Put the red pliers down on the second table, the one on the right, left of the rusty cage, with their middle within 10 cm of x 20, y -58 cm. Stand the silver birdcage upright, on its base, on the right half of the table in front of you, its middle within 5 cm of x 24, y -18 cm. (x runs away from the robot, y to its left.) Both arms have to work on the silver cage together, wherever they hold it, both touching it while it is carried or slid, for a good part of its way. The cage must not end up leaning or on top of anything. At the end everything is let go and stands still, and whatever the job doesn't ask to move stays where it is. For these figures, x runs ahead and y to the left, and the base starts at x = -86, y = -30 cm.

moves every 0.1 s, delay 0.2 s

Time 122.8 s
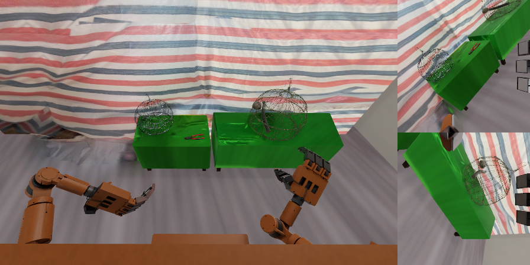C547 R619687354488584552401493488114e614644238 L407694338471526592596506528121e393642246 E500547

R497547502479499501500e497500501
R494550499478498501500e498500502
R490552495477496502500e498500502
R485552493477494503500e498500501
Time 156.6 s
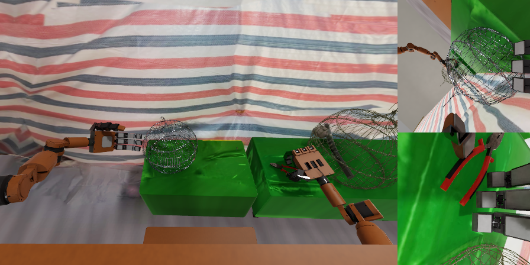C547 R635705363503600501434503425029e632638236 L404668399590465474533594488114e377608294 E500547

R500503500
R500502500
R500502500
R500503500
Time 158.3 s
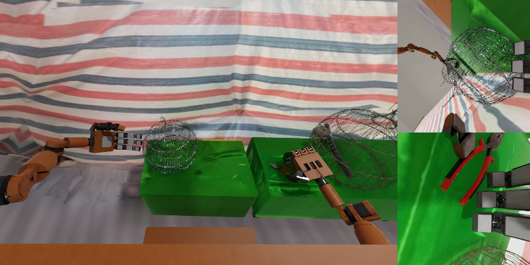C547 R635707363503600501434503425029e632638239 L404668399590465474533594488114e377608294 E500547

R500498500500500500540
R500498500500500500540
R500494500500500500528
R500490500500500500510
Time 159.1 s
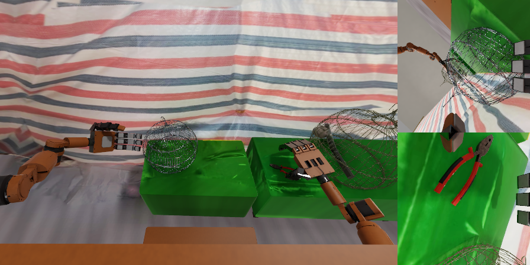C547 R633700364502600502434502425114e633638234 L404668399590465474533594488114e377608294 E500547

R501483499
R501496500
hold
hold
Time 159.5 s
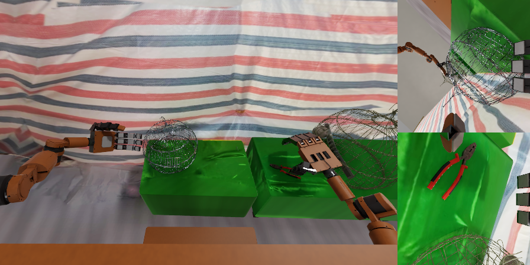C547 R634689364502600502434503425114e637636228 L404668399590465474533594488114e377608294 E500547

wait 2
R497500501500500502500e500501501
R489500504498501506500e498501503
R478499509497502511500e496502507
R467497513496502516500e494503511
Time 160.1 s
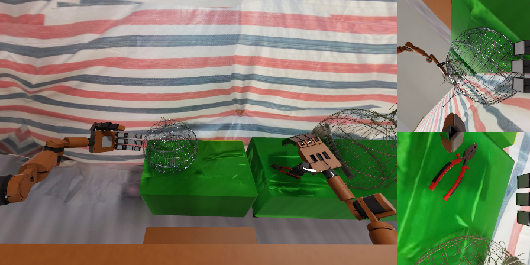C547 R633690364500600501434500425114e637636229 L404668399590465474533594488114e377608294 E500547

R455494516494502522500e492504514
R446492519493503526500e490504517
R439488521492503529500e489504520
R432484521490503532500e488504523
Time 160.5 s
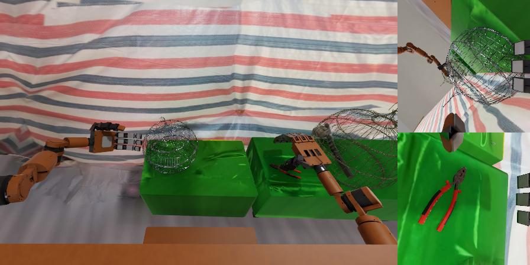C547 R618688369473596494434477428114e635637233 L404668399590465474533594488114e377608294 E500547

R428481520488503533500e487503525
R425478519486503534500e487502526
R428477517484503533500e487500527
R427475515483503533500e486499529
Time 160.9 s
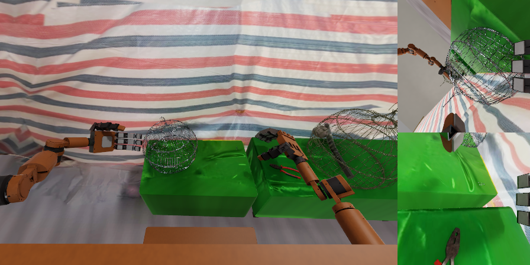C547 R589681378431570483452437439114e630639243 L404668399590465474533594488114e377608294 E500547

R431475512483504532500e485498528
R434477509482504531500e487496528
R439485506480504525500e487495528
R444486503480505524500e488494527
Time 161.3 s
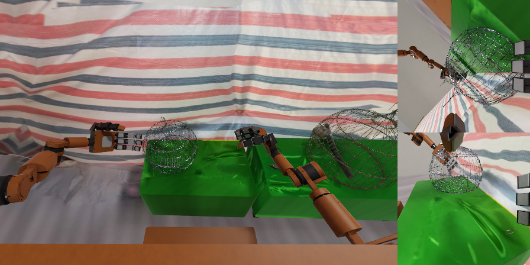C547 R559671384405522476489409460114e625638255 L404668399590465474533594488114e377608294 E500547

R452489501481505520500e490493526
R458495499481505516500e490492524
R465500497483506513500e491492521
R472502496485506510500e492493518
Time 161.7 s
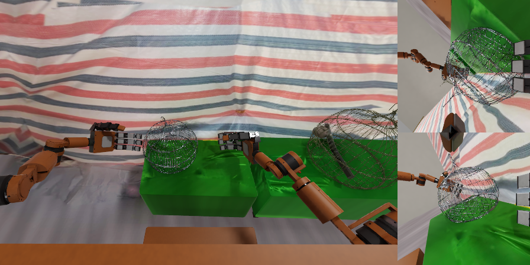C547 R537666385403483484519403488114e620635266 L404668399590465474533594488114e377608294 E500547

R478504495487505507500e493493516
R484503496490504505500e495494513
R489503497492503503500e496495510
R494502498495502502500e497497506
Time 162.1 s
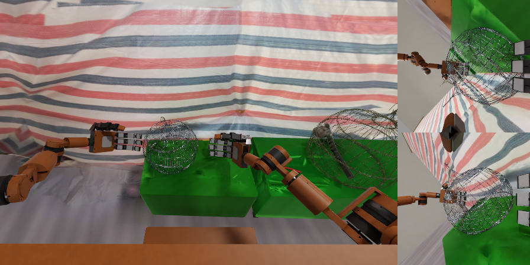C547 R527667384406467498533406506114e617632273 L404668399590465474533594488114e377608294 E500547

R497501499e499499502
hold
hold
hold
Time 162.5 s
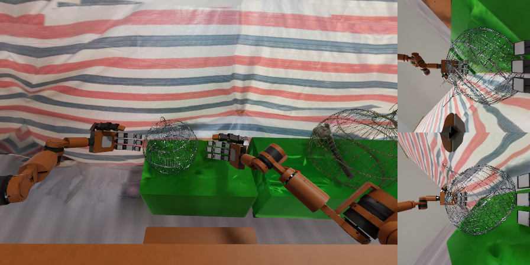C547 R524668383407464502536407510114e616631275 L404668399590465474533594488114e377608294 E500547

hold
R494501501 L506500499
R489500501 L510500499
R488500501 L510502498
R490500501501499499500 L510502498
R491501501 L510501498
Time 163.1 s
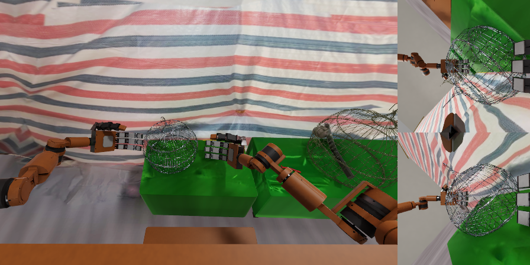C547 R521667384407464502536407510114e614631276 L406667399590465474533594488114e377610293 E500547

R491500501 L509501498
R491500500 L508501498
R492500500 L507501498
R493501501 L507501498
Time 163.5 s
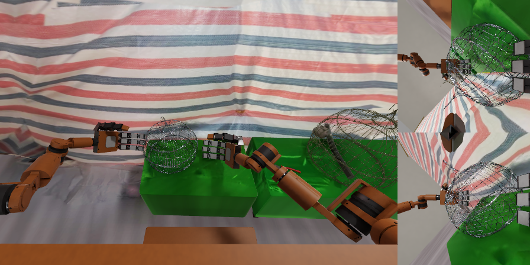C547 R517667384406465501535407510114e611630277 L410667399590465474533594488114e377614290 E500547

R494500501 L506501499
R495500500 L505501499
R495500501 L505501499
R495501501 L504501499
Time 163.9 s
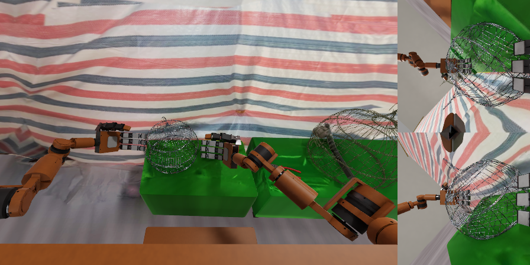C547 R515667384406465501535407510114e608630278 L412667399590465474533594489114e377615288 E500547

R497500500 L503501499
R497500500 L503501499
R497500500 L504500500
R496500500 L504501500
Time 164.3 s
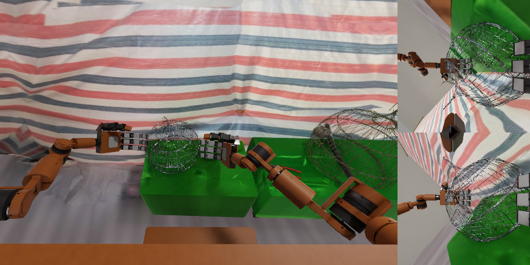C547 R513667384406465501535407510114e607630278 L414667398590465474533594489114e377616287 E500547

R497501500 L503501499e495499498
R497501500 L503500499e495499498
R497500500
R497500500 L502501500
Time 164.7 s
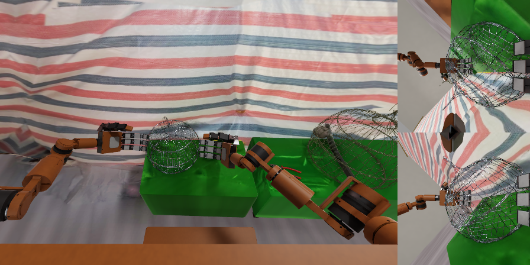C547 R513668385406465502535407510114e606630279 L415668398590465474533594488114e377616287 E500547

R497500500 L503501500
R497500500 L503500499
R497501500 L503500499
R497501500 L503501499
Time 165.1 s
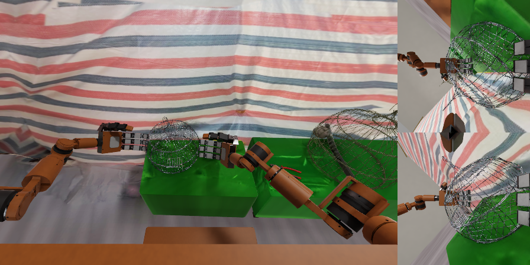C547 R512668385406465502535407510114e605630279 L415667398590466474533594489114e377616286 E500547

R497500500 L503501499
R496500500 L503501499
R497500499 L503501499
R498500499 L502501499
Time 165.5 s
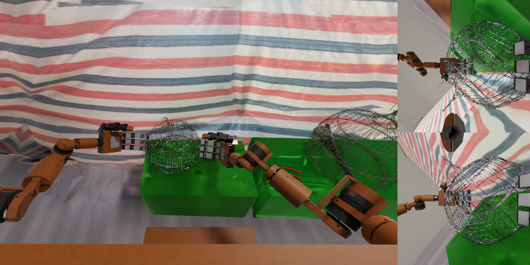C547 R511668386406465503535407510114e604629279 L416667398590466475532594489114e376617286 E500547

hold
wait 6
R504500498 L507500497
R509500496 L513500495
R512500496 L515502494
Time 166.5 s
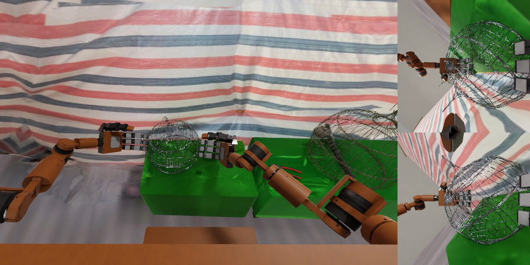C547 R511668386406465502535407510114e604629279 L417667398591466475532594489114e377617285 E500547

R513501495 L514502494
R513501495 L514501494
R513500495 L515501494
R513500495 L515501495
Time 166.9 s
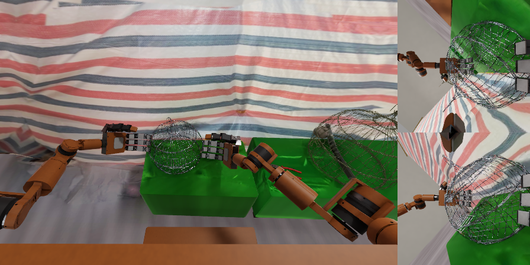C547 R516668384406465502535407510114e609630277 L422667396590466475533594489114e376620282 E500547

R513501496 L515501495
R510501497 L511501496
R510500496 L511501495
R512499496 L513501495
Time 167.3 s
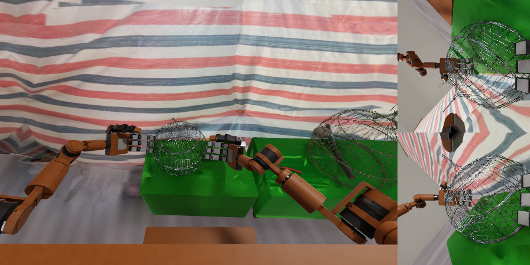C547 R521668382406465502535407510114e614631275 L428667394590466474532594489114e377622280 E500547

R513500496 L514502494
R513501495 L515501495
R513501495 L515501495
R513500496 L514501494
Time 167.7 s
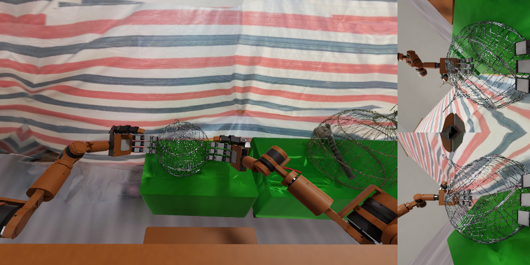C547 R526668380406465502535407510114e619632273 L433667393590466475532594489114e377623278 E500547

R514500496 L514501494
R509500497 L510501496
R509500496 L511501496
R511500496 L513500496
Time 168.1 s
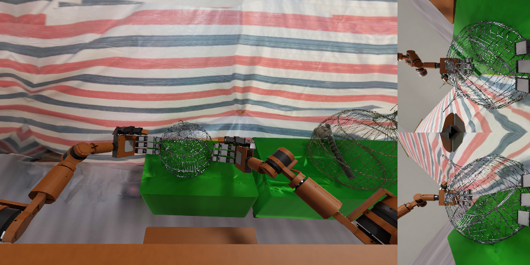C547 R532668378406465502535407510114e624632271 L438667391590466474533594489114e378625276 E500547

R513501496 L514501495
R513500495 L514501494
R513500495 L515501494
R513500495 L515501495
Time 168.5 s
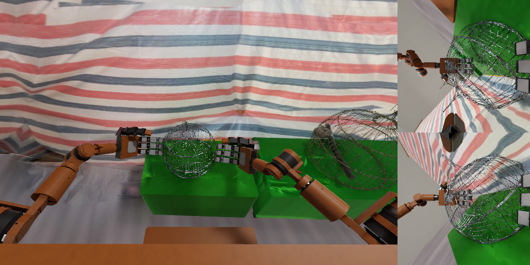C547 R537668377406465502535407510114e628632269 L443667389590466474532594489114e379626275 E500547

R513500495 L514501495
R509500497 L509501496
R509500497 L510501496
R511500496 L513501495
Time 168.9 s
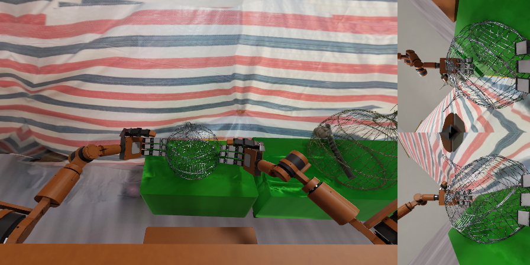C547 R542668375406465502535407510114e633632266 L449667387590466474532594489114e380627273 E500547

R514501496 L515501495
R514500495 L515500495
R513500495 L515500495
R513500496 L514501494
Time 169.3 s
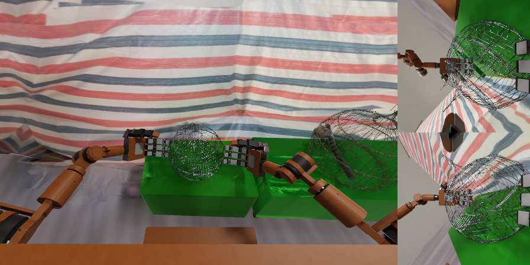C547 R547668373406465502535407510114e637631264 L454667386590466474533594489114e382628272 E500547

R513500496 L514501494
R509500497 L510501496
R509500497 L511501496
R511500496 L513500496
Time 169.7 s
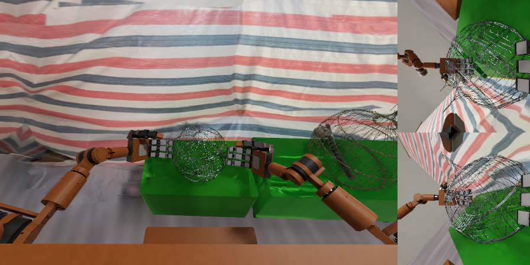C547 R552668371406465502535407510114e641630261 L459667384590466474532594489114e384630271 E500547

R514500495 L515500495
R514500495 L515501495
R513500496 L514501495
R513500495 L514500495
